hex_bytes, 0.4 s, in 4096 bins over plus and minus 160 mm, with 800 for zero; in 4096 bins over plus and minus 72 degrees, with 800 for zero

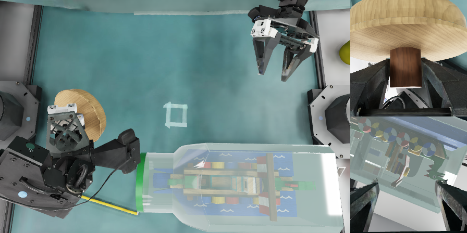R 231 510 214, -24 40 -89, 92 39 -8, 60. L -217 498 92, -32 69 65, -4 67 -74, 30. Camera 667, 1 98 21, 100 -1 0

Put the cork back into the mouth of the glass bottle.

80080080080080080015790B94B56594CB7B80CFFF
